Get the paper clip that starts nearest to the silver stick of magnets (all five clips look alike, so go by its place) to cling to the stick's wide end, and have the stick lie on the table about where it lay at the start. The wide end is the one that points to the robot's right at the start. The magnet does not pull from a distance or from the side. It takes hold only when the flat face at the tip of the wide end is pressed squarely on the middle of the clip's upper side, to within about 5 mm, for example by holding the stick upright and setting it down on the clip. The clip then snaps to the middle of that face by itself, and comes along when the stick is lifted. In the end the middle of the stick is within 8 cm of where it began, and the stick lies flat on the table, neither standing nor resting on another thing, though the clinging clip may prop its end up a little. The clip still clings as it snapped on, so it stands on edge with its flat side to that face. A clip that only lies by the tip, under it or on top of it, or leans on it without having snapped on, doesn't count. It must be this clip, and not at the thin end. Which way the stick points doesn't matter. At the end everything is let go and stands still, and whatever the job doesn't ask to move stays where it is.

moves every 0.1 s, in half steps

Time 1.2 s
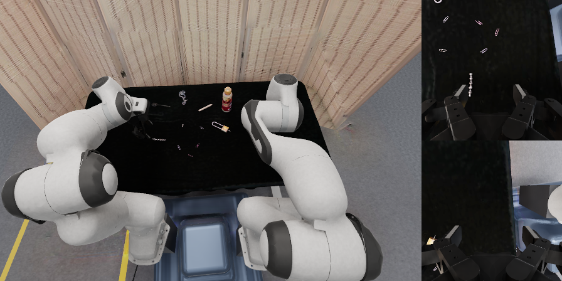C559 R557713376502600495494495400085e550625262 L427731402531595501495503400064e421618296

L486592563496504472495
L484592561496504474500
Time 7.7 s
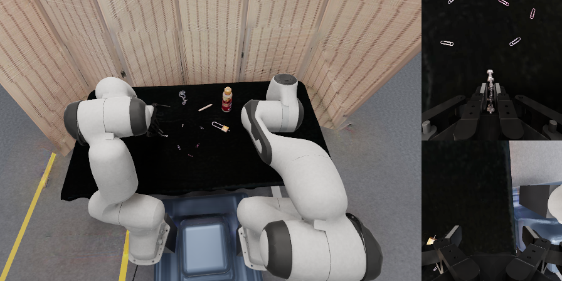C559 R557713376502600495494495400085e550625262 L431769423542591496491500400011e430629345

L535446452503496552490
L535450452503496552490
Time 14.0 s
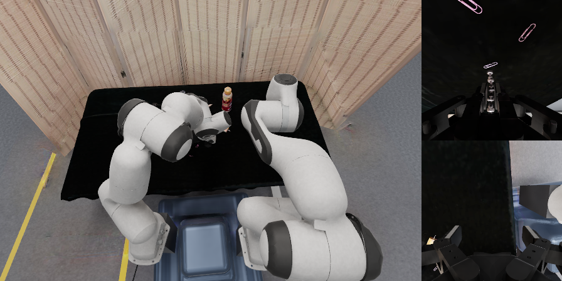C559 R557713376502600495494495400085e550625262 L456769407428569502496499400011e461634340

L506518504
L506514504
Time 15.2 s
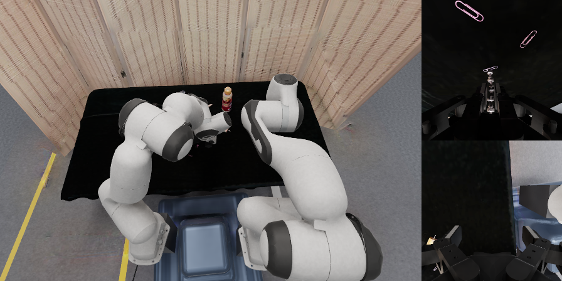C559 R557713376502600495494495400085e550625262 L457771408429570503495500400011e461634341

L498502502
hold
L498502502
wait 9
L500480498
L500458498
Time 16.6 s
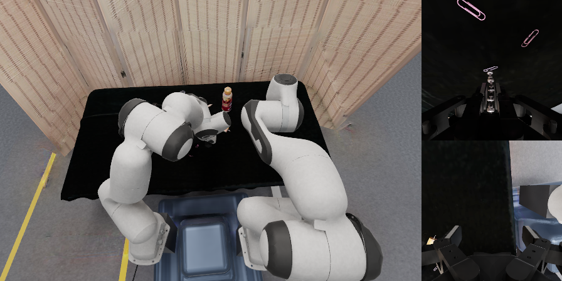C559 R557713376502600495494495400085e550625262 L457771408429570503496500400011e461634341

L494452500501500490490
L488448501499500484490
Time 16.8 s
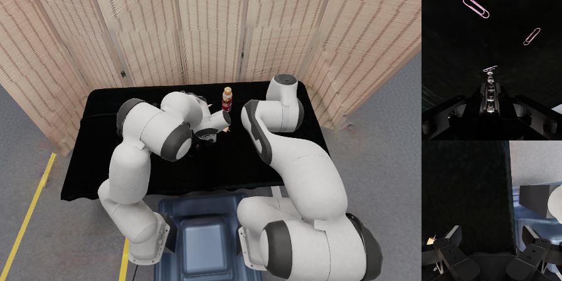C559 R557713376502600495494495400085e550625262 L457769409430572503496501400011e459633340

L474444500496502468490
L462444496495502456490
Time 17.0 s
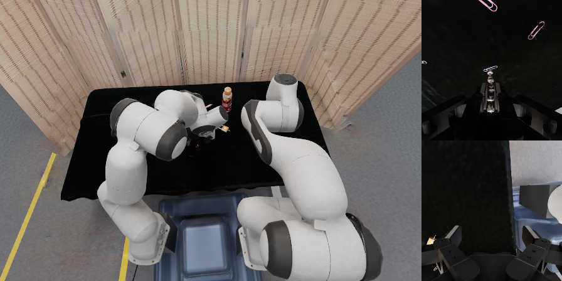C559 R557713376502600495494495400085e550625262 L456766411435576504495501400011e455631338

L452446493493500447490
L449448487493500442490
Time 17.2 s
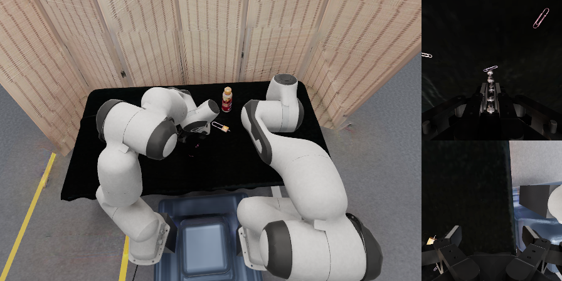C559 R557713376502600495494495400085e550625262 L452764413445583504495501400011e449627336

L451456483494500440490
L455464481494500440490
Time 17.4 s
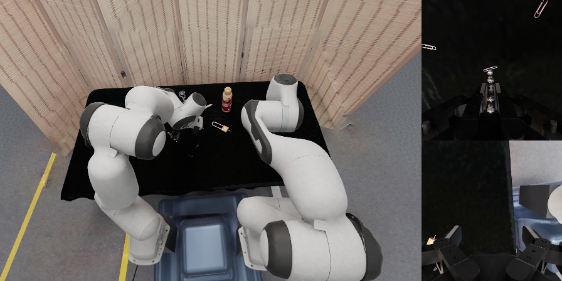C559 R557713376502600495494495400085e550625262 L448761415458591503496501400011e442624333

L459474482494500440490
L463480486496502440490
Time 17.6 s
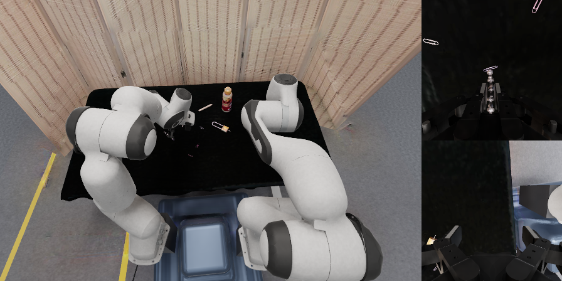C559 R557713376502600495494495400085e550625262 L444760415472596501497501400011e437622330

L463488490495502442490
L464494492495504442490
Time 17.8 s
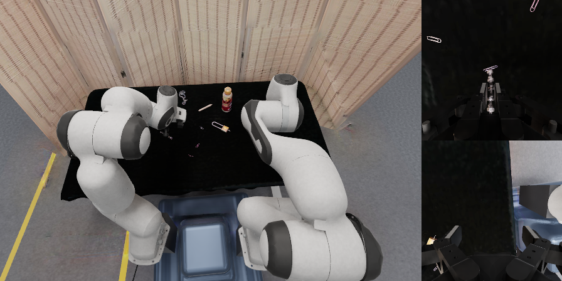C559 R557713376502600495494495400085e550625262 L440759416486599500497500400011e433621328

L466500496497504442490
L468504500497504442490
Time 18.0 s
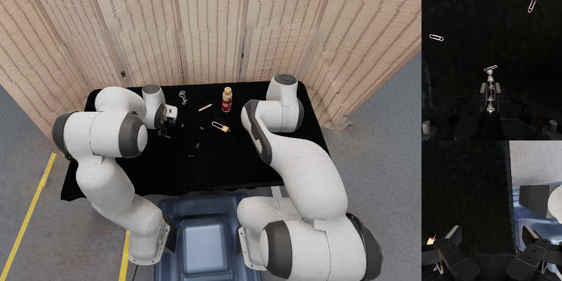C559 R557713376502600495494495400085e550625262 L436760417501600499498499400011e431621329

L470510502499504442490
L472518506499506444490
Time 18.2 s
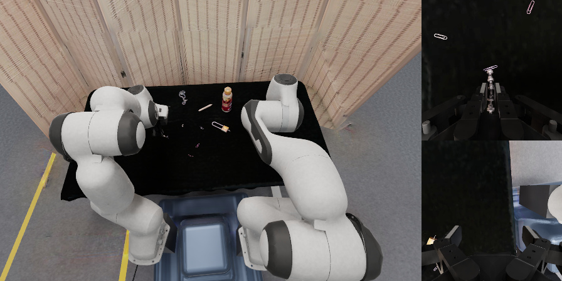C559 R557713376502600495494495400085e550625262 L432760417515599500498501400011e430621330

L477524509497506444490
L483528517495506442490
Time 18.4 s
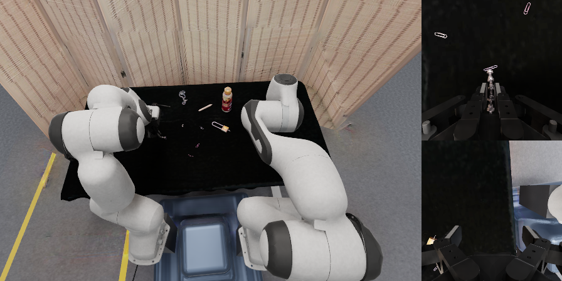C559 R557713376502600495494495400085e550625262 L429762416528596500498500400011e429623333

L489530523498506440490
L490532527498506438490
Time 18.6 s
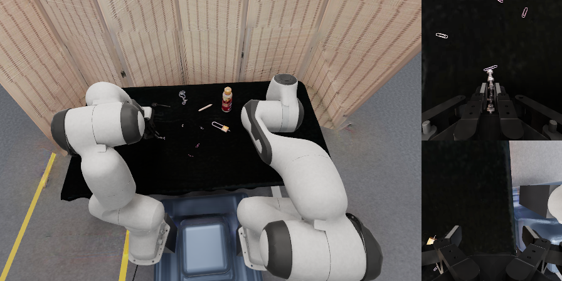C559 R557713376502600495494495400085e550625262 L426765416541591499498499400011e427625338

L494536530500506438490
L498536532500506438490
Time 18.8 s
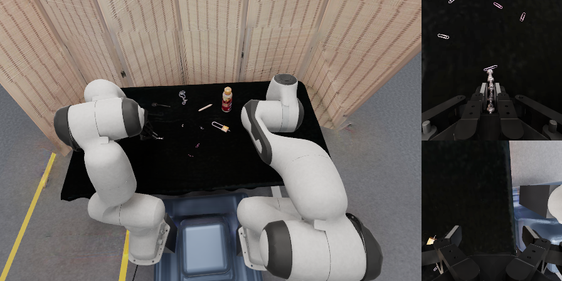C559 R557713376502600495494495400085e550625262 L423767417553584497498498400011e425628344

L508532531501506448490
L516524531503506458490
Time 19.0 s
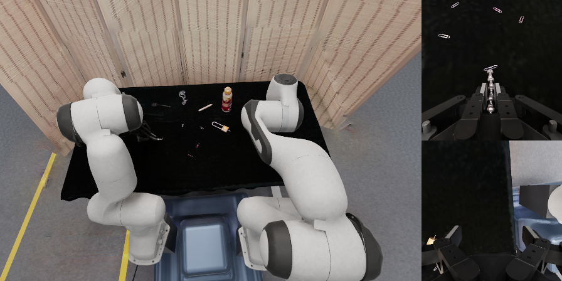C559 R557713376502600495494495400085e550625262 L421771417562578496498497400011e422632351

L526522530504506470490
L532518528505504478490
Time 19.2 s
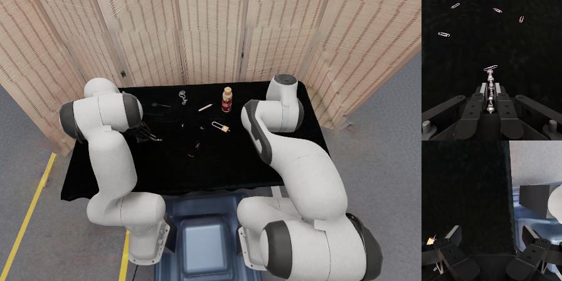C559 R557713376502600495494495400085e550625262 L420774418566575496497497400011e421636355

L533508524507504484490
L533504522507504486490
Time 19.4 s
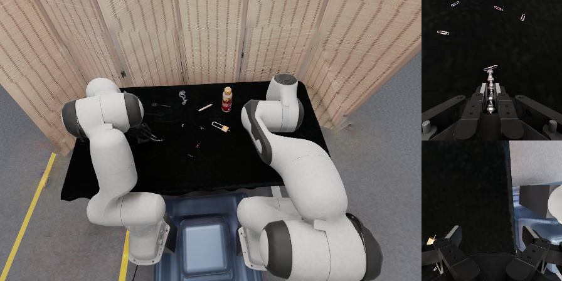C559 R557713376502600495494495400085e550625262 L421776418567574495496497400011e421637357

L529500520507502486490
L527498520507502486490
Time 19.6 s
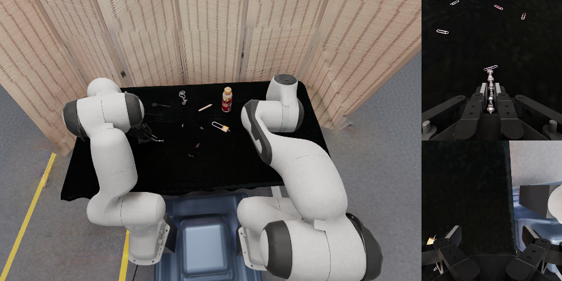C559 R557713376502600495494495400085e550625262 L421777419567574495496497400011e421638358

L525500518507502488490
L525502518507502488490
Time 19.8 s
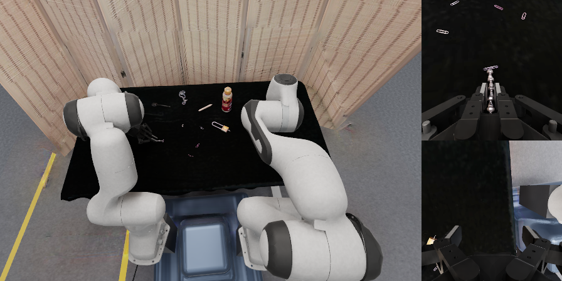C559 R557713376502600495494495400085e550625262 L421777419567574495496497400011e421638358

L525506518507502488490
L525508516507502490490
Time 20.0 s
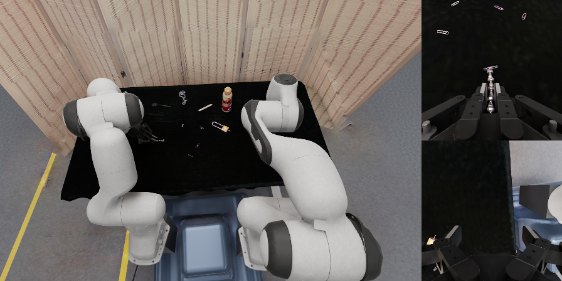C559 R557713376502600495494495400085e550625262 L421777419568573495496497400011e420639358

L525508516505502490490
L525508516504502492490
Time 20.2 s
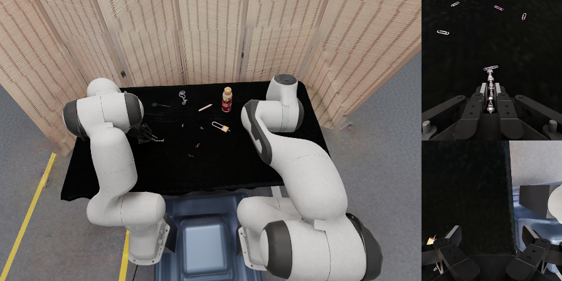C559 R557713376502600495494495400085e550625262 L421777419568573496496498400011e420639358

L525508516504502492490
L525508516504502492490
L525508516504502492490
L525506516504502492490
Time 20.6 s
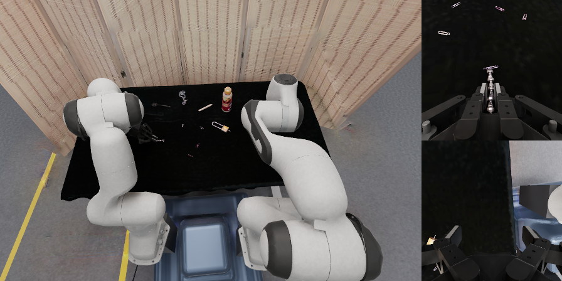C559 R557713376502600495494495400085e550625262 L422778419569573496496498400011e420639359

L521506511504502492490
L514504507
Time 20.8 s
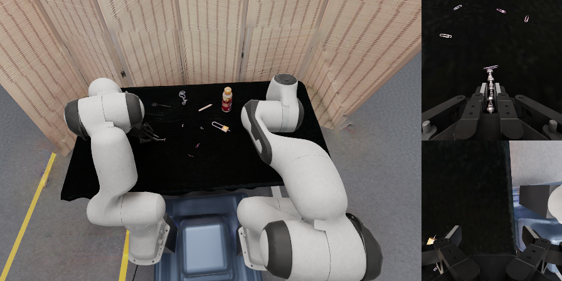C559 R557713376502600495494495400085e550625262 L423778420570572496496499400011e420640359

L510504503
L510504503
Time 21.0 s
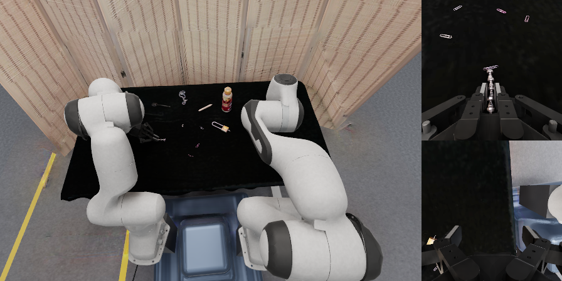C559 R557713376502600495494495400085e550625262 L423778420570572497496499400011e420640359

L510504503
L510504503
L510504503
L510504503
L510504503
L508504502
L508504502
L508504500
L508504500500500498519
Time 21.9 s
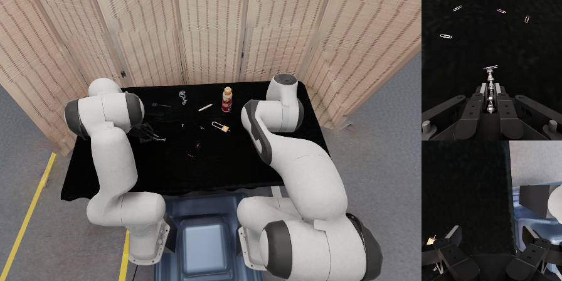C559 R557713376502600495494495400085e550625262 L423778420570572497496499400011e420640359

L508504500500500498519
L508502500500500498536
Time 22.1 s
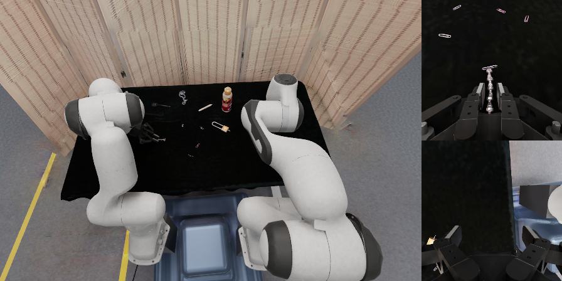C559 R557713376502600495494495400085e550625262 L424778420570571496496499400023e420640360

L500500500500500500527
L500500500500500500519
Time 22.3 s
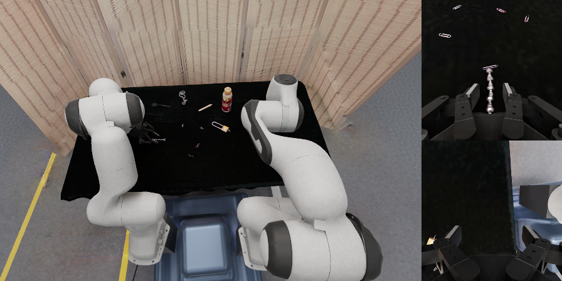C559 R557713376502600495494495400085e550625262 L424779420570571496496499400040e420640360

L500498498500500500511
hold
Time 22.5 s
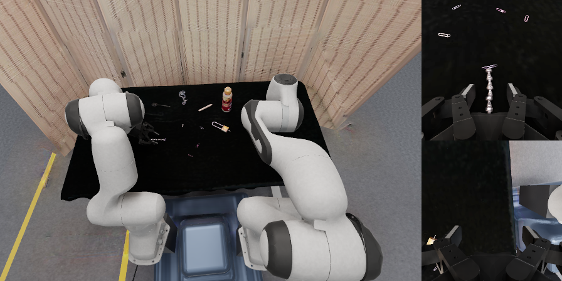C559 R557713376502600495494495400085e550625262 L424779420570571496496498400047e420641360

hold
L498482500500500500517
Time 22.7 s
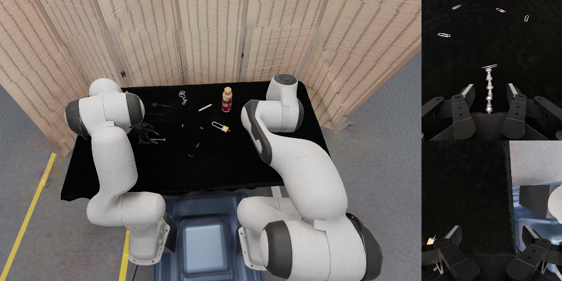C559 R557713376502600495494495400085e550625262 L424779420570571496496498400048e420641360

L498466500500500500517
L490436499500500500531
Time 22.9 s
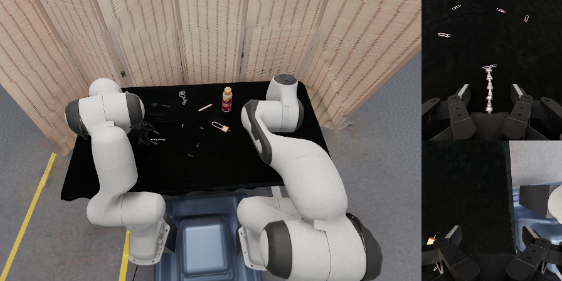C559 R557713376502600495494495400085e550625262 L424779420570571496496498400062e420640360

L484406499500500500523
L474380498500500500519
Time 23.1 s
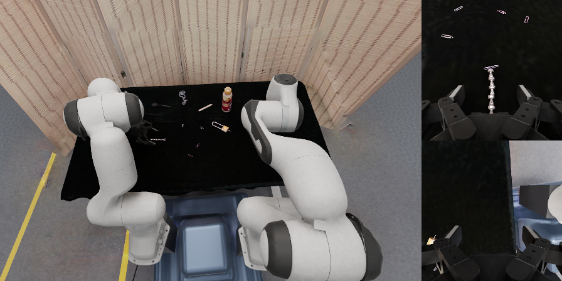C559 R557713376502600495494495400085e550625262 L422775421570572496496499400078e420639358

L468364494500500498510
L467374490
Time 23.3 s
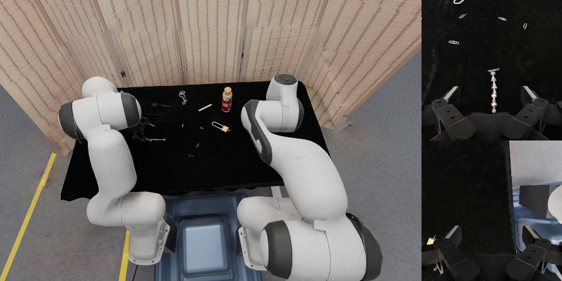C559 R557713376502600495494495400085e550625262 L419768422569572497496500400085e419635354

L469392486
L481424483
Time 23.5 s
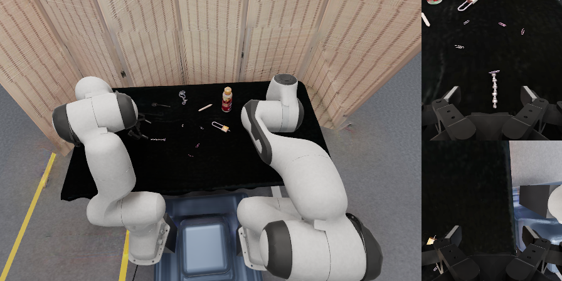C559 R557713376502600495494495400085e550625262 L416761422569572498496501400085e419633351

L493450482
L503468482494502498500
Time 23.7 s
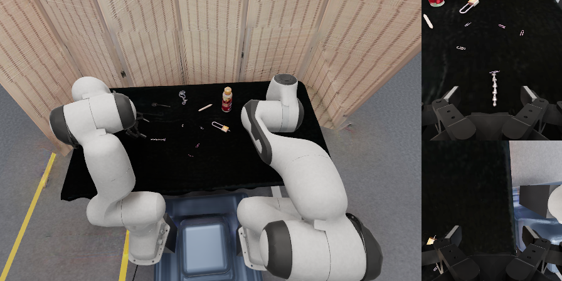C559 R557713376502600495494495400085e550625262 L415759422570572498496501400085e418632349

L507474482494502498500
L507476486
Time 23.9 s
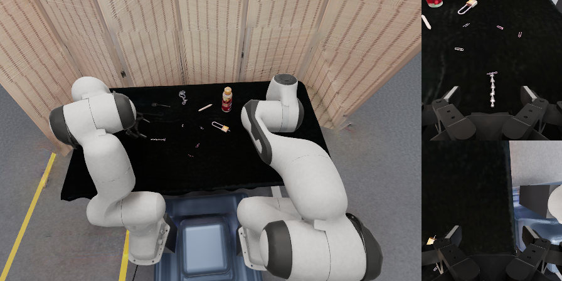C559 R557713376502600495494495400085e550625262 L416759422570571497496500400085e418632349

L505478488
L505478490
L505478490
L505478490
L505478490
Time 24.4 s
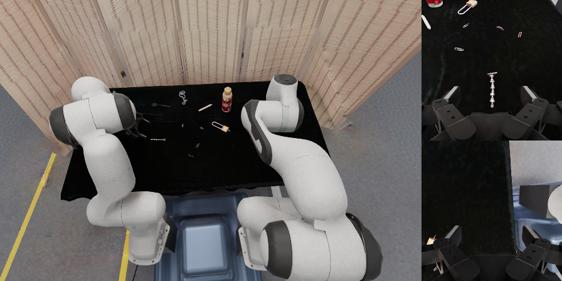C559 R557713376502600495494495400085e550625262 L416759421570571497496499400085e418632349

L505478490
L502480492
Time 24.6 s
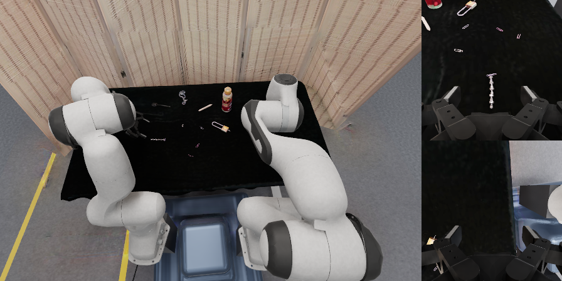C559 R557713376502600495494495400085e550625262 L416757421570571496496499400085e418631348

L502486492
L502494492
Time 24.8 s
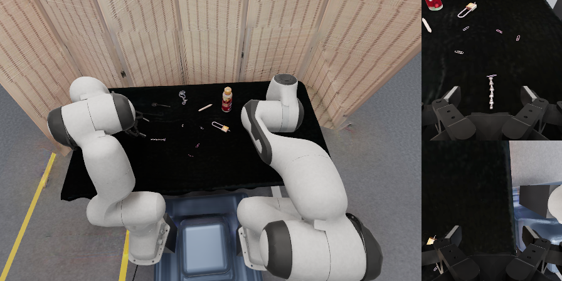C559 R557713376502600495494495400085e550625262 L416756421570571496496499400085e418631347

L502500492
L502504492
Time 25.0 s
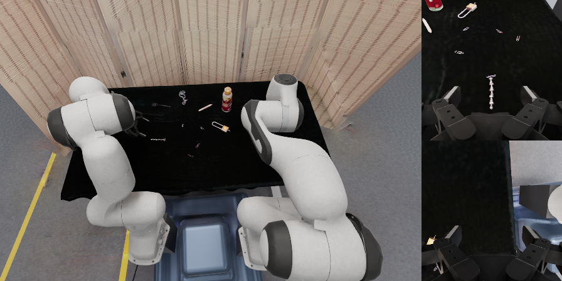C559 R557713376502600495494495400085e550625262 L416756421570571496496499400085e418631347

L502504494
L502504494
L502504494
L502504494
L502504494
L502504494
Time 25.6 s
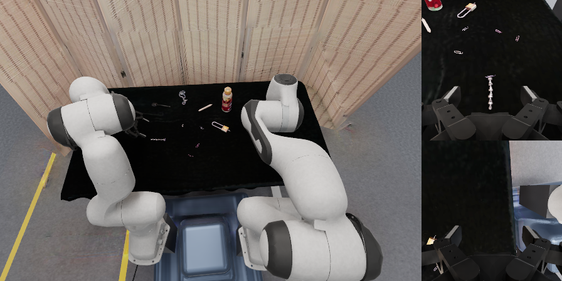C559 R557713376502600495494495400085e550625262 L416756421570571496496499400085e418631347

L502502496
hold
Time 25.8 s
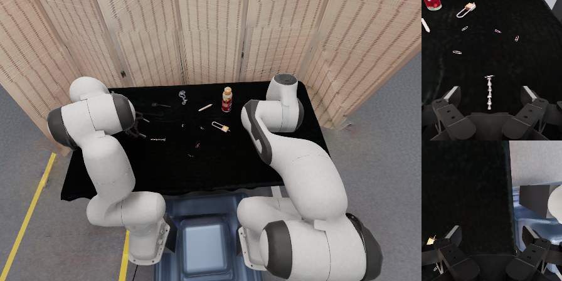C559 R557713376502600495494495400085e550625262 L416756420570571496496498400085e418630347

hold
hold
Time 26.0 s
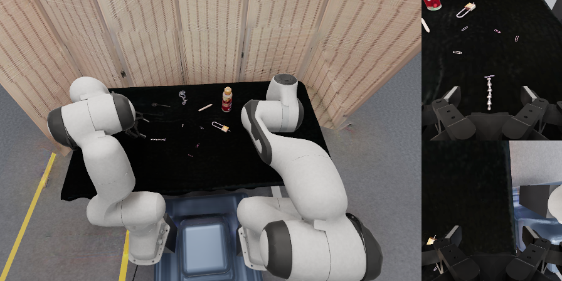C559 R557713376502600495494495400085e550625262 L416756420570571496496498400085e418630347

hold
hold
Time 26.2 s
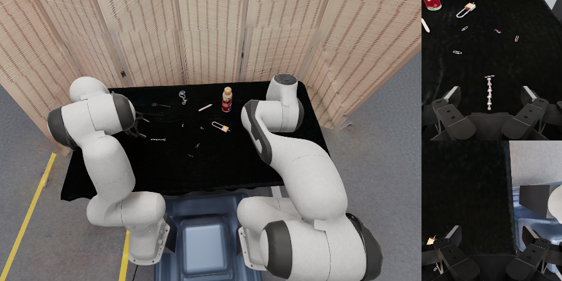C559 R557713376502600495494495400085e550625262 L416756420570571496496498400085e418630347

hold
hold
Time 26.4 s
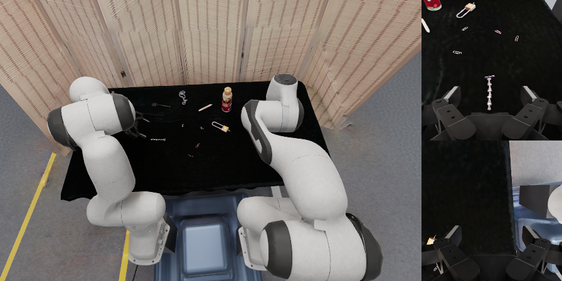C559 R557713376502600495494495400085e550625262 L416756420570571496496498400085e418630347

hold
hold
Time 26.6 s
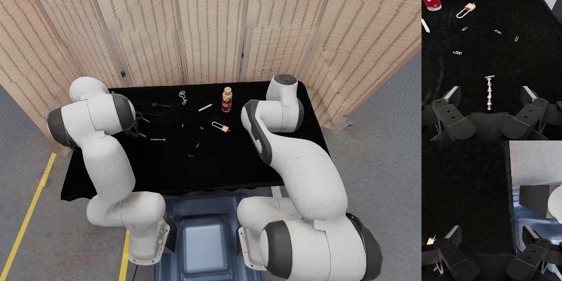C559 R557713376502600495494495400085e550625262 L416756420570571496496498400085e418630347

hold
hold
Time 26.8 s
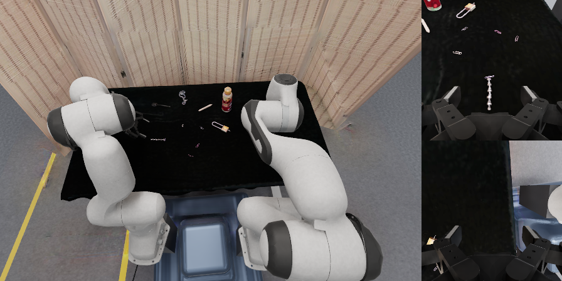C559 R557713376502600495494495400085e550625262 L416756420570571496496498400085e418630347

hold
hold
